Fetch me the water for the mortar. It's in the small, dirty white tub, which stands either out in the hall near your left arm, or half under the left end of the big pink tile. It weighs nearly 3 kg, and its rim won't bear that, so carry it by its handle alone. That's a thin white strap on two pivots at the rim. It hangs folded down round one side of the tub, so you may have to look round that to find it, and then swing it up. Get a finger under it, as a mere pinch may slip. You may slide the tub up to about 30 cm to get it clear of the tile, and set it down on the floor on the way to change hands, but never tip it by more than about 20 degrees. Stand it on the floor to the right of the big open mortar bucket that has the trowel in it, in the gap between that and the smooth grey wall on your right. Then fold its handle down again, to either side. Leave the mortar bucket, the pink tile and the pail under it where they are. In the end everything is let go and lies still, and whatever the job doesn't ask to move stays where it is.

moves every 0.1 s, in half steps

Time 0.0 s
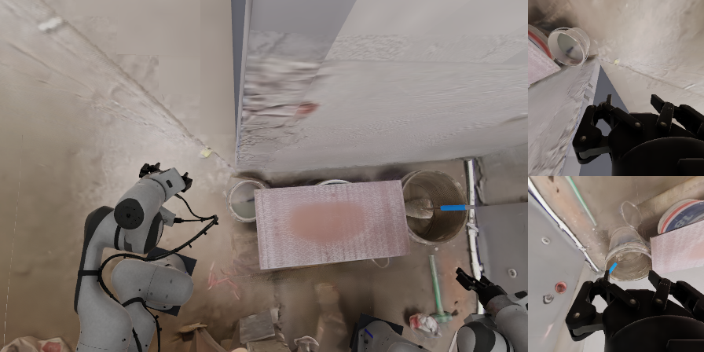C578 R717784216513588546405499530088e657741078 L463783298515587546405500531089e432739152

L517526490484508498500
L536552479468516497500
L562584466447524491500
L582602462435528486500
L600612462430520477500
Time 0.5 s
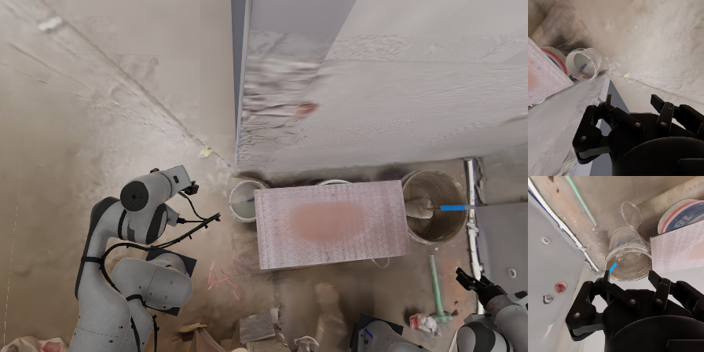C578 R717784216513588546405499530088e657741078 L471796292522595523408512538089e430733160

L612620463429510471500
L620622462431496465500
L624622462434484461500
L626618462440472458500
L626620466444464456500
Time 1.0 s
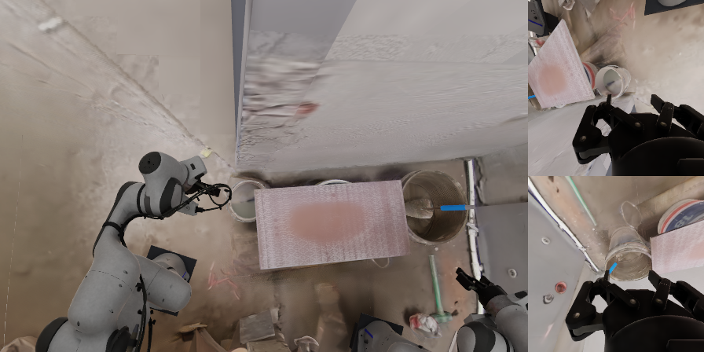C578 R717784216513588546405499530088e657741078 L493818283546588486415548521089e430720185

L622624466448460459500
L616628465452460461500
L595634473461466470500
L576638479470474479500
L547630493483484490500
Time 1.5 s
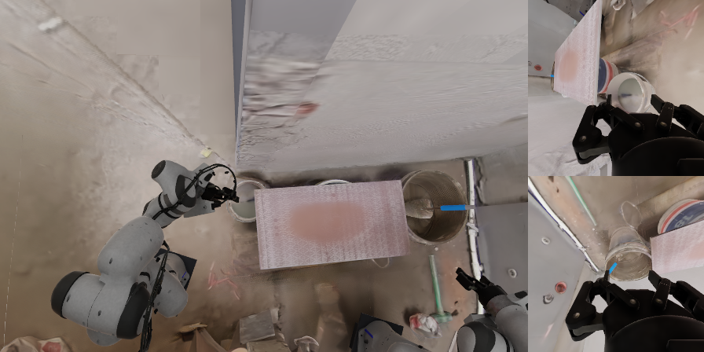C578 R717784216513588546405499530088e657741078 L513840276570568476428568486089e438714210

L526620501492492497500
L511582511
L506546519
L506516519
L508500517
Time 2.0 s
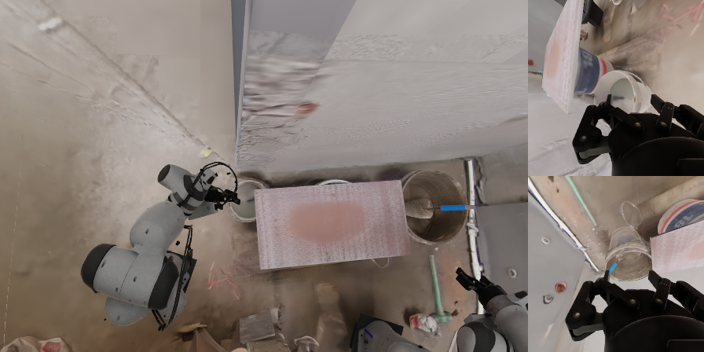C578 R717784216513588546405499530088e657741078 L515854275569568475428567482089e451714223

L509494511
L507492507
L506494505
L504496502
L502498500
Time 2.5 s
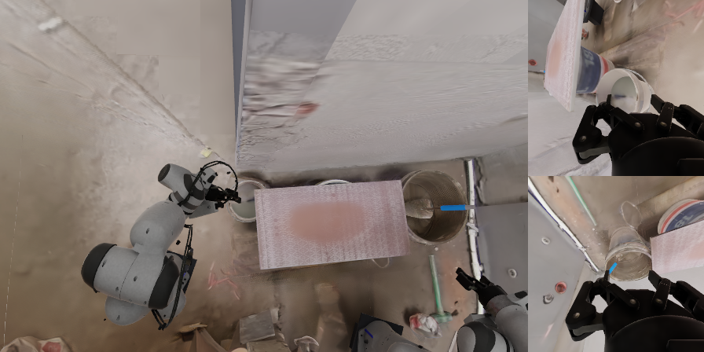C578 R717784216513588546405499530088e657741078 L516853277570567476429568483089e452715224

hold
hold
hold
L500524498
L502548498500498500500
L506570497
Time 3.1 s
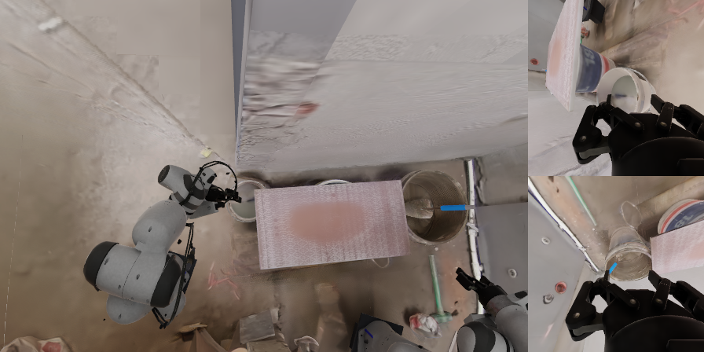C578 R717784216513588546405499530088e657741078 L516854277571566477430569483089e453715224

L509588493
L521584490
L533578489
L543542496
L548510503
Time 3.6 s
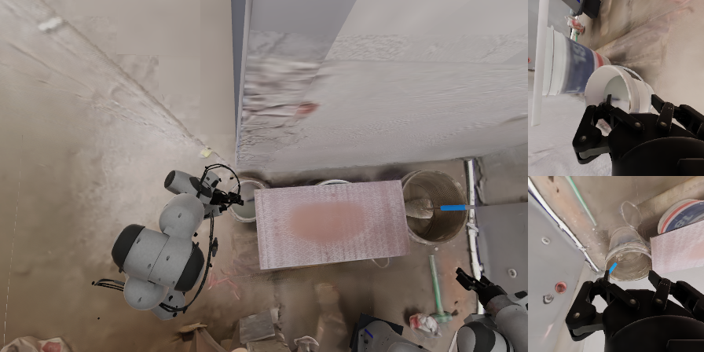C578 R717784216513588546405499530088e657741078 L520867275570567478429568483089e466719233

L536494506
L526488505
L520472504
L516460504
L514444503
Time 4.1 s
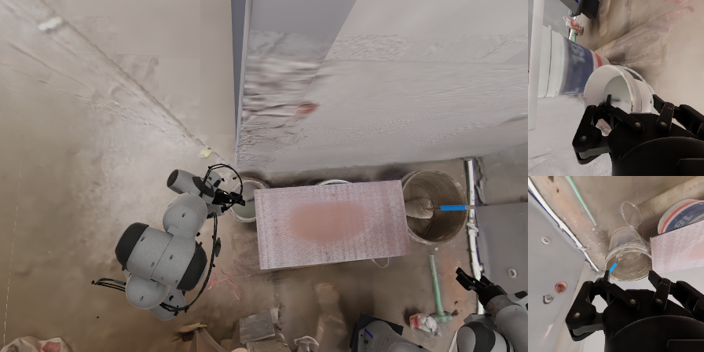C578 R717784216513588546405499530088e657741078 L521867275570568477428568483089e467719234

L512430503
L512418503
L512410503500496496500
L510406505501496494500
L509404507501496492500
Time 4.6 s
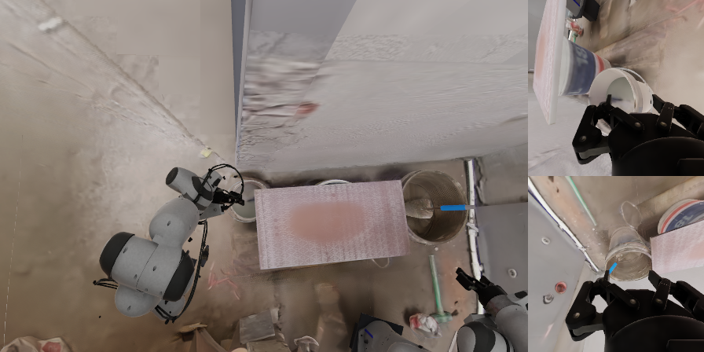C578 R717784216513588546405499530088e657741078 L519860275568569476427566483089e459716228

L509404507501496492488
L507408507501498494488
L500422498496500498475
L491440491492504501485
L501448488488506499470
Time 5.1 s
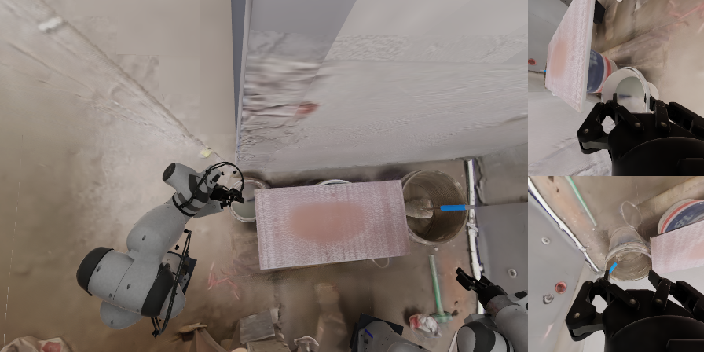C578 R717784216513588546405499530088e657741078 L520848277569568476428567483064e449714220

L513450487486510497479
L521458490482512498468
L521466492480514502474
L524472496480516504477
L528478501479516506487
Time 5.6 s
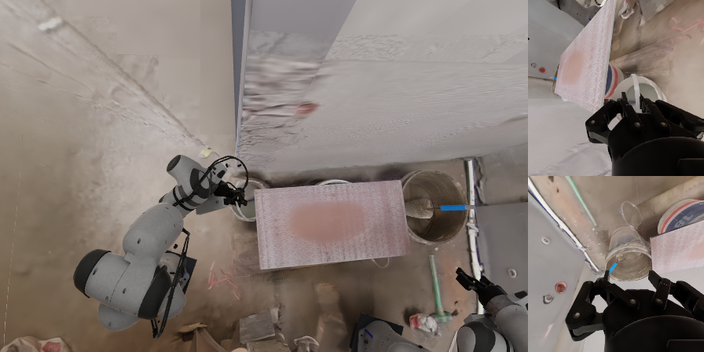C578 R717784216513588546405499530088e657741078 L524841276570563468430569483029e448714219

L514494501483512506471
L500508498487510507477
L490516495491506507479
L489514493493506507489
L488512495493504507493
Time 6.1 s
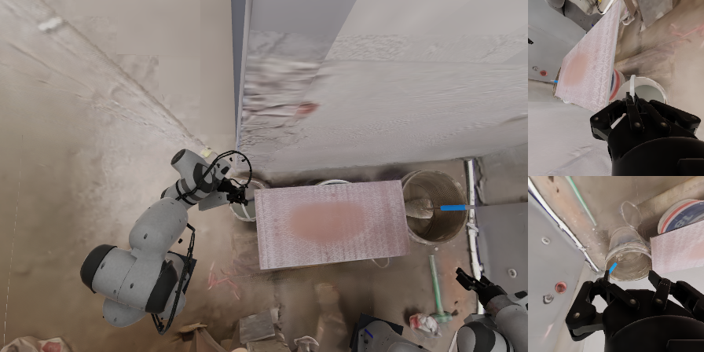C578 R717784216513588546405499530088e657741078 L527839276569561462429568482008e451714222

L488512495493504507493
L488512495493504507493
L488512495493504507493
L488512495495504508493
L488512495495502506493
L490510495
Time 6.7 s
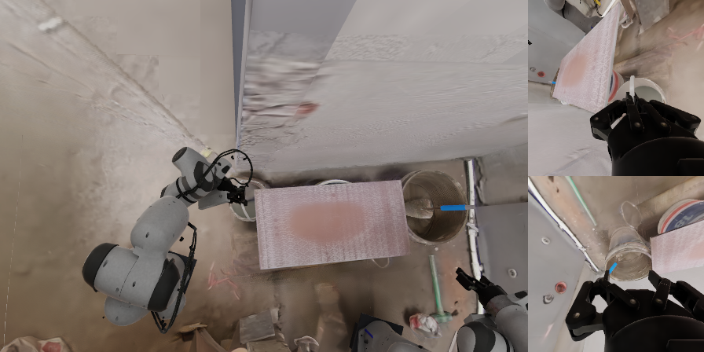C578 R717784216513588546405499530088e657741078 L526839276567562459428567482008e452714223

L492510497
L496508498
L498508498
L500506498
L500506498
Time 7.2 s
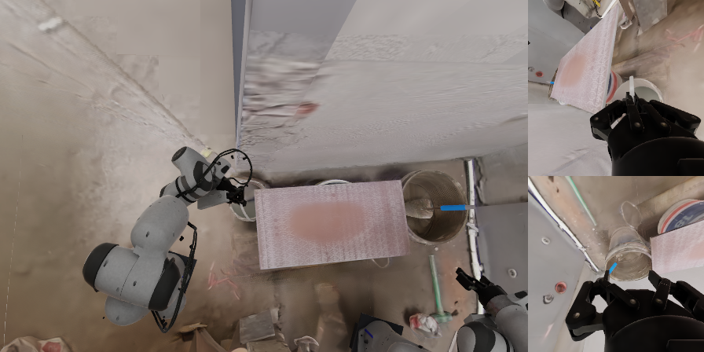C578 R717784216513588546405499530088e657741078 L525840276567562459427566481008e452714223

L502506500
L502506500
L502506500
L502506500
L502506500
L502506500
L502506500
L502506500
L502486500
L502468500
L502468500
L502468500
L502468500
L504468500505500494492
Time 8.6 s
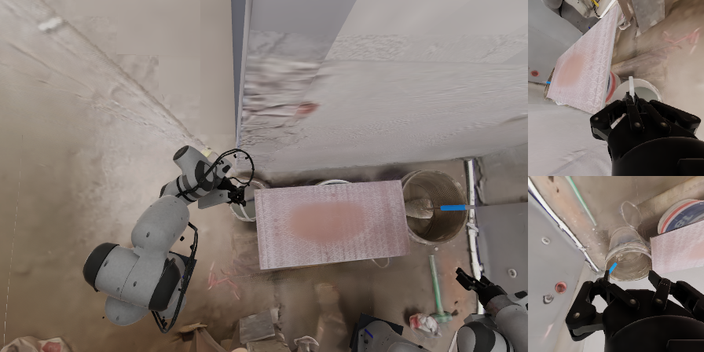C578 R717784216513588546405499530088e657741078 L525840276564564457425563481008e452714223

L506450501505498494492
L510432501505498494492
L514416501505498492492
L518400504505498488492
L521390506503498486492
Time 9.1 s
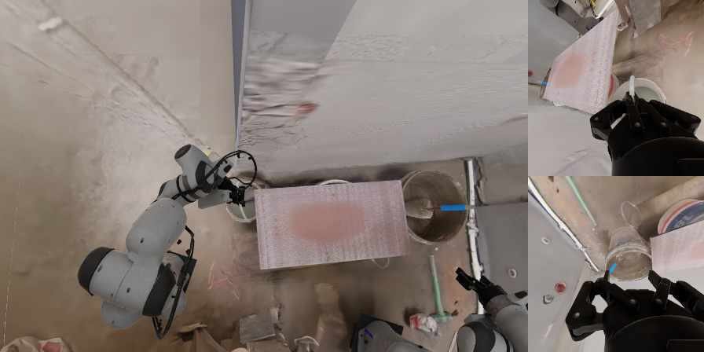C578 R717784216513588546405499530088e657741078 L524837275561567457422560482008e450714220

L525380507504498484492
L529372507502500482492
L534360505502500480493
L500500500500500500493
L500500500
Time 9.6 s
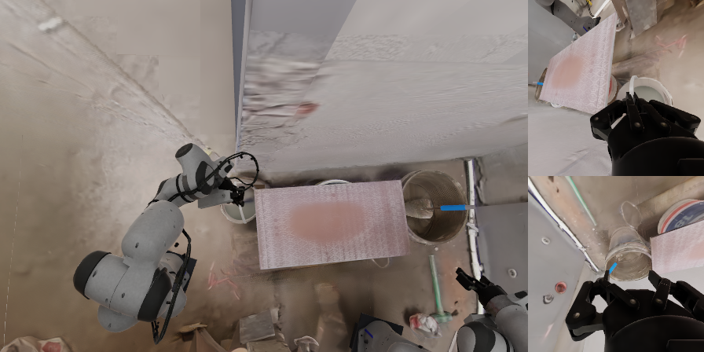C578 R717784216513588546405499530088e657741078 L522836275558569457420557483008e448714218

L502512502
L506508501
L508504501
L510500501
L510500501
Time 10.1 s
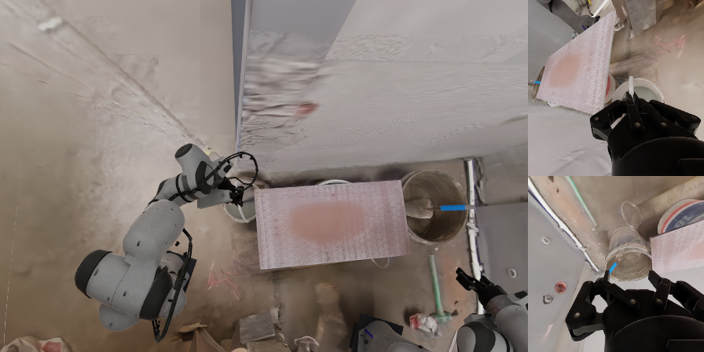C578 R717784216513588546405499530088e657741078 L522837275558569457419556482008e448714219

L510498501501500494493
L510498501
L508496501
L506496501
L504494500
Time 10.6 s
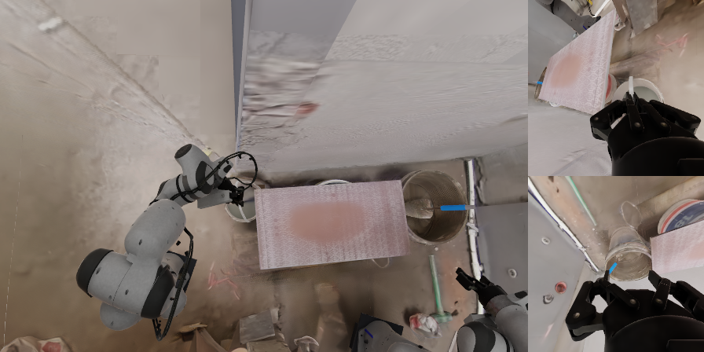C578 R717784216513588546405499530088e657741078 L522838275559568457420558483008e449714219

L504494500
L504494500
L510456501501498492493
L516420502501498486493
L520392500502498482493
L526368501502500476493
L500500500500500500493
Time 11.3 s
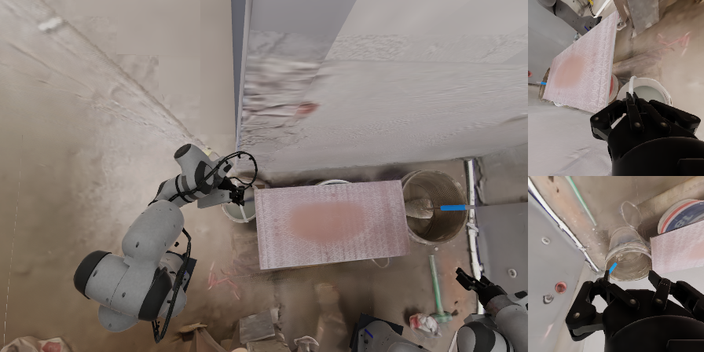C578 R717784216513588546405499530088e657741078 L523835276560568458421559483007e448714218

L500500500
L498514500
L498512500
L496512500
L496510500
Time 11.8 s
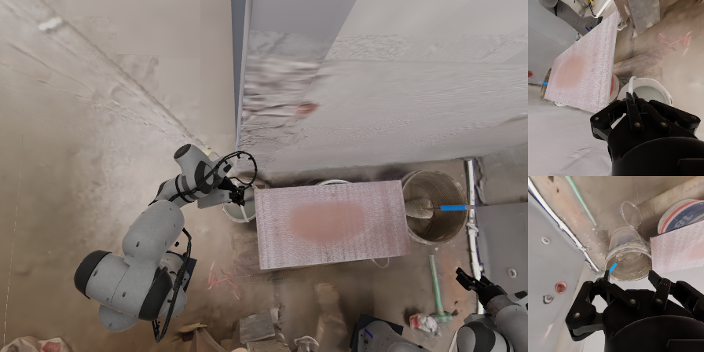C578 R717784216513588546405499530088e657741078 L523835276561567458422560483007e448714219

L496510500
L496510500
L496514500
L498520498
L500524496
L500522496
L498520498500500502521
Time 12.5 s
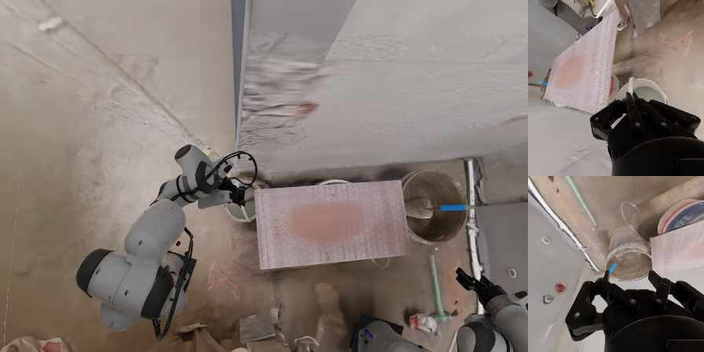C578 R717784216513588546405499530088e657741078 L524837275561567458422560483008e449714219

L496518498502500504521
L496518500502500504520
L496518500502500504511
L496518500
L496516500
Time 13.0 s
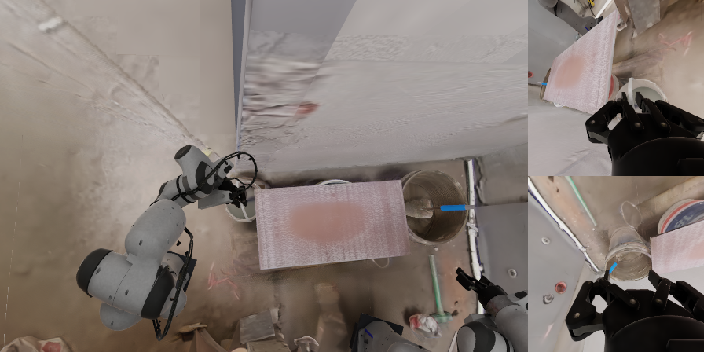C578 R717784216513588546405499530088e657741078 L524837275561567458422560483028e449714220

L498516502
L500512502
L500508502
hold
hold
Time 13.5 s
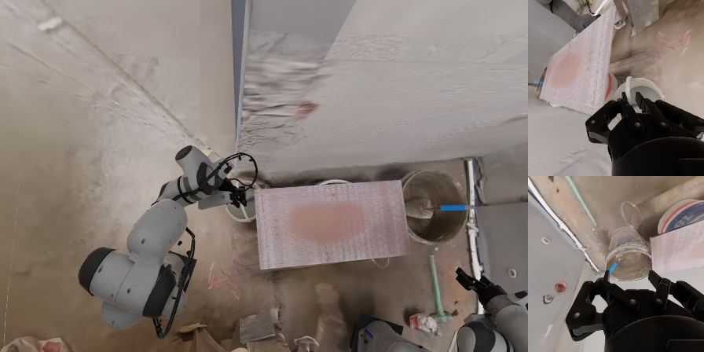C578 R717784216513588546405499530088e657741078 L523839275560568458421559483028e450714220

hold
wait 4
L510496501501496488500
L520494502504494476500
L526494503507490467500
L526498503508490463500
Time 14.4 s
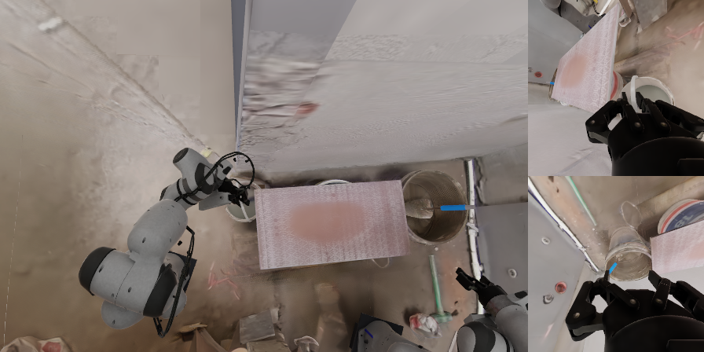C578 R717784216513588546405499530088e657741078 L527838276568563462428568484028e450714221

L516500502505492472472
L506500499502494482472
L504496498499496490475
L502494496499498494485
L502492496499498494493
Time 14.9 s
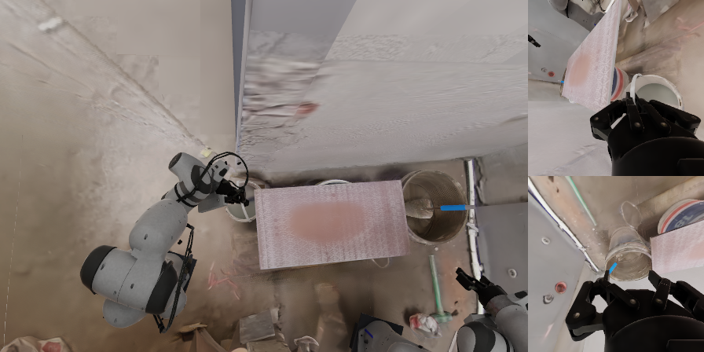C578 R717784216513588546405499530088e657741078 L528839276573558465434573483008e451714222

L502492496499500494493
L502494496499500494493
L502494496
L502494496
L502494498
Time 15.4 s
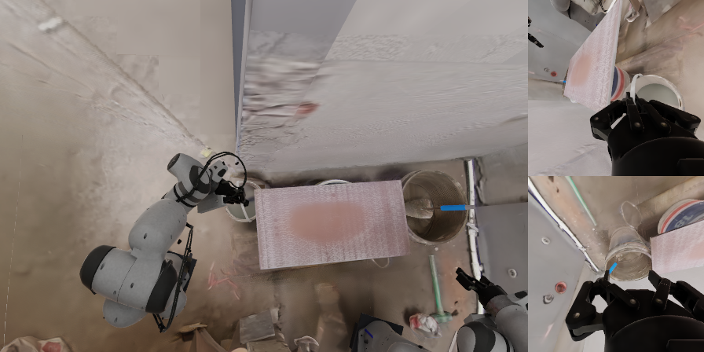C578 R717784216513588546405499530088e657741078 L528839276575557465435574483008e451714222

L502494498
L502476498
L502460498
L504460498
L502460498
L502460498
L502460498
L502460498
L502460498
L504460500
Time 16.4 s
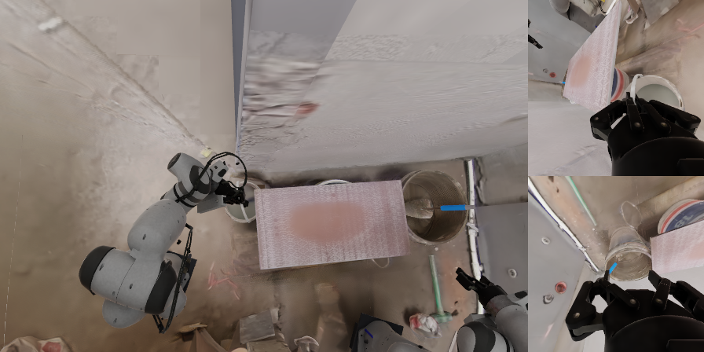C578 R717784216513588546405499530088e657741078 L527838275574557464434574483008e450714221

L506462503
L508466505
L508472505
L509474507498496496494
L509474509498494496494
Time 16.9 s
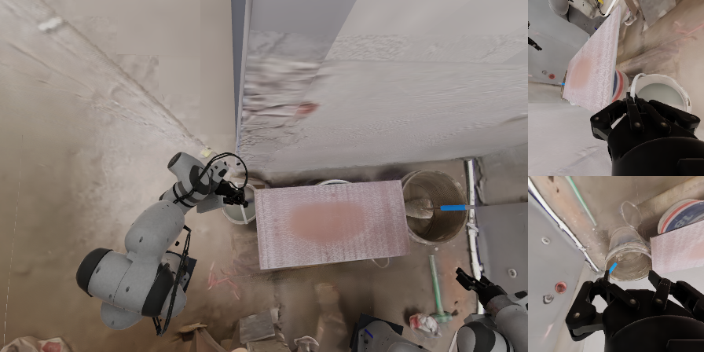C578 R717784216513588546405499530088e657741078 L527837275573558463434573484007e449714220

L509474509498494496494
L509474509501496494494
L509472509501496494494
L511470513501496494494
L513470513501494494494
